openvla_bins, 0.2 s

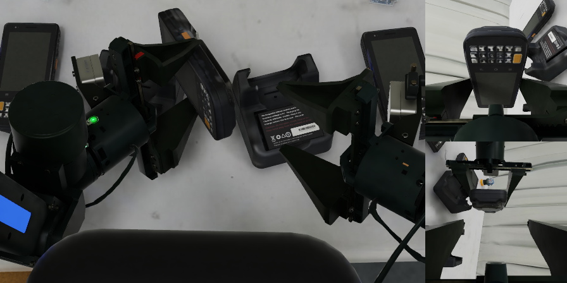R 71 -16 753, -77 -43 48, -9 -67 -73, 83. L -20 -69 832, 70 -55 46, 8 69 71, 69. Camera 849, 0 -50 -87

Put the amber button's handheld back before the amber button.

147 130 124 128 136 142 254 107 124 131 127 114 141 87
